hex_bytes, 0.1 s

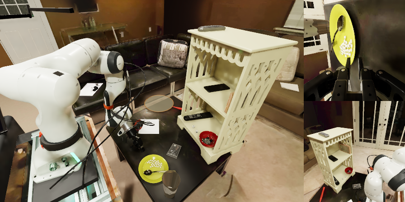R -81 869 622, 55 54 -63, -35 84 41, 17. Camera 915, -1 59 81, 100 2 0

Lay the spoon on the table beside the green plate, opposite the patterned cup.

80A7BA7EF7E5851895CD7
